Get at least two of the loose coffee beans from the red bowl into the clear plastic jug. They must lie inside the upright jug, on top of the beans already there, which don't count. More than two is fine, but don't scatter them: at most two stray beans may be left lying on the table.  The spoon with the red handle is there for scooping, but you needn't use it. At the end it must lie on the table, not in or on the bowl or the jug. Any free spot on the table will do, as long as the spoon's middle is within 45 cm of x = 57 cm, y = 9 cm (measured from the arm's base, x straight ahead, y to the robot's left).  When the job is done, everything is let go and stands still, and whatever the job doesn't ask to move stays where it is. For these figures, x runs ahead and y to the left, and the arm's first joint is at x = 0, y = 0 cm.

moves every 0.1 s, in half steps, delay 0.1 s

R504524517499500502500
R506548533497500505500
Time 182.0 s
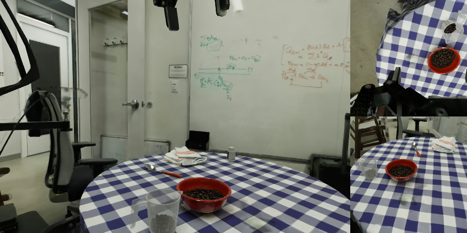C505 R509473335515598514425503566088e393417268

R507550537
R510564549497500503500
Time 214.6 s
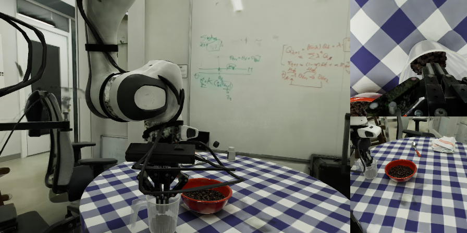C505 R494568369500600501401500511006e453407327

hold
hold
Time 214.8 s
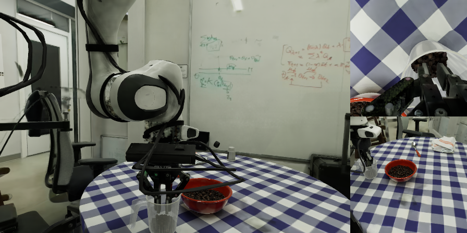C505 R494568369500600501401500511017e453407327

hold
hold
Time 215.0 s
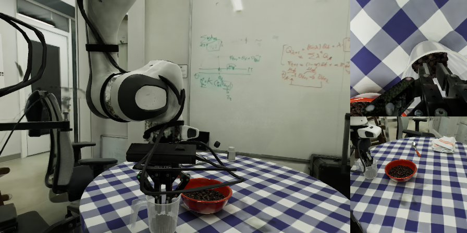C505 R495569369500600500401500510016e453407328

hold
hold
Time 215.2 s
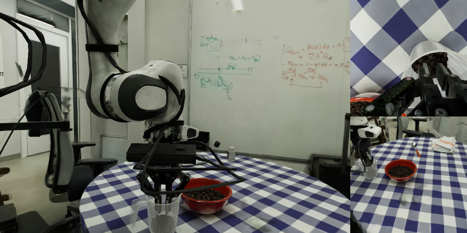C505 R494569369500600500401500510016e453407328

hold
hold
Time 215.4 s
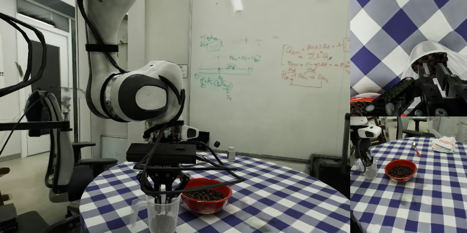C505 R494569369500600500401500510016e453407328

hold
R500474500
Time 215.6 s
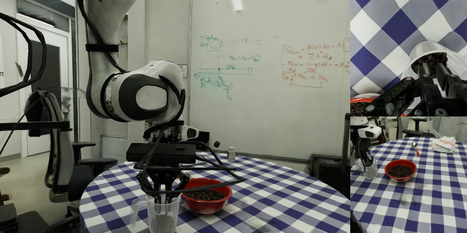C505 R494569369500600500401500510016e453407328

R500448500
R500404500
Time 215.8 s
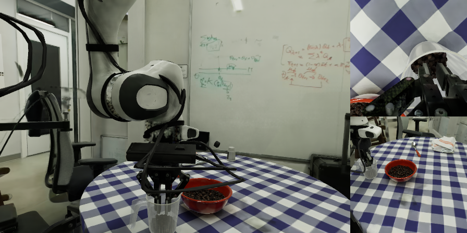C505 R494568369499600499401499511016e453407327

R500368500
R498342499503500497540
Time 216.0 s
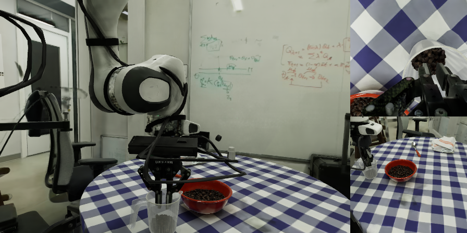C505 R495563369499600498401499511016e449405324

R493332496505500497540
R488376495505500497540
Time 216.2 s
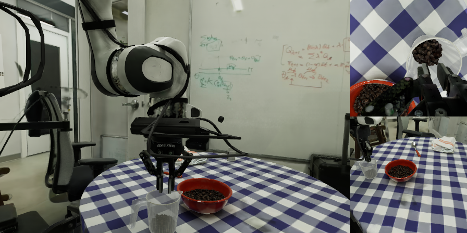C505 R496556370499600498401499511018e444403318

R488424493505500497540
R485468491503500497540
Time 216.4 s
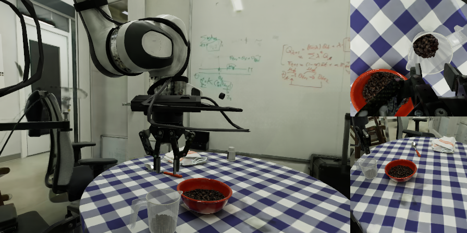C505 R496543370500600499401500511042e434400309

R485494489502500500540
R485502491500500500532
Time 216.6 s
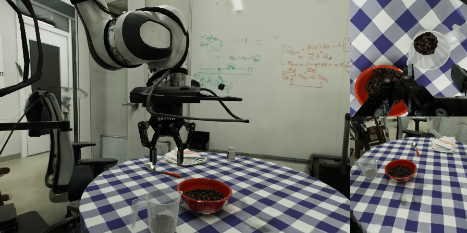C505 R496540370501600500401501511056e431400306

R488502493500500500523
R491500496502500500513
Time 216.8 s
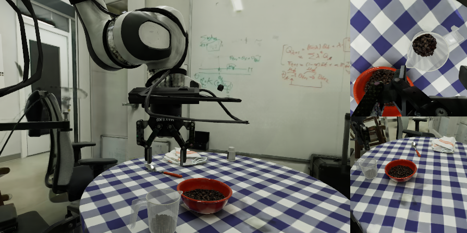C505 R495540370500600499401500511075e431400306

R493496498502500500505
R496496501
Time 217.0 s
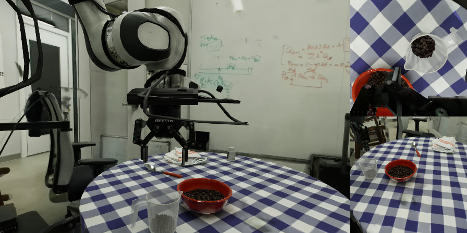C505 R495541369500600499401500511088e431400306

R499496502
R499498502
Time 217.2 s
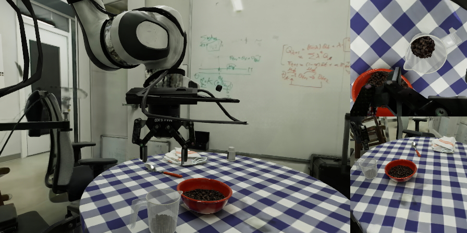C505 R494541369500600499401500511088e431400305

hold
hold
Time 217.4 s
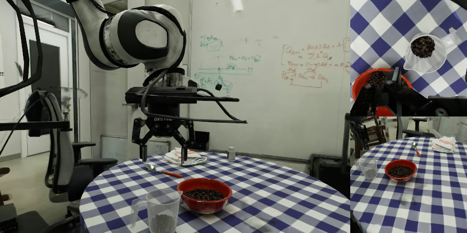C505 R494540369500600500401500511088e430400305

R499502504
R501502504
hold
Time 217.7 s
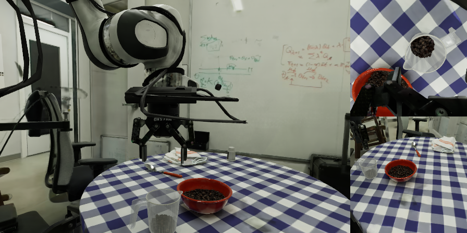C505 R494540369500600500401500511088e430400305

hold
hold
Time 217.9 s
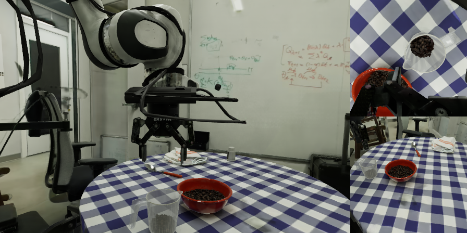C505 R494540369500600500401500511088e430400305

hold
hold
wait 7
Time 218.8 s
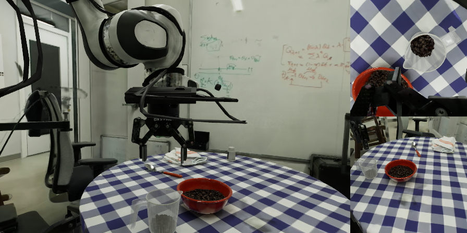C505 R494540369500600500401500511088e430400305

hold
hold
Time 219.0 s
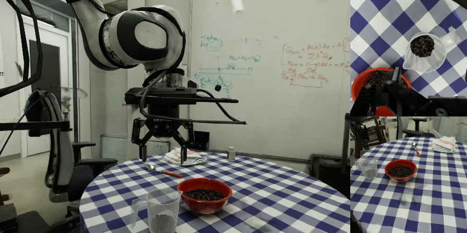C505 R494541369500600500401500511088e430400305

done
